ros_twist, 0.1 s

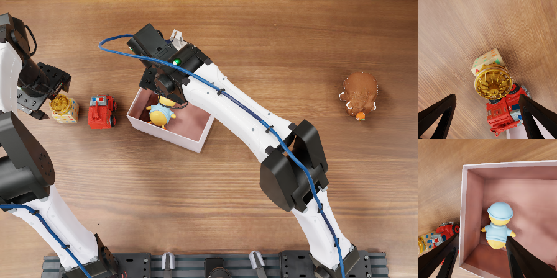R 409 119 137, 37 22 -90, -29 -89 -34, 56. L 380 380 102, 0 -1 -100, 88 -48 0, 75. Camera 29 25 884, 31 -1 -95, -1 -100 1

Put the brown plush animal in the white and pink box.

right_twist: {linear: {x: 0.006, y: -0.152, z: 0.014}, angular: {x: -0.14, y: -0.04, z: 0.02}}
right_gripper: {position: 0.067}
left_twist: {linear: {x: -0.106, y: -0.038, z: 0.046}, angular: {x: 0.03, y: -0.08, z: 0.00}}
left_gripper: {position: 0.076}
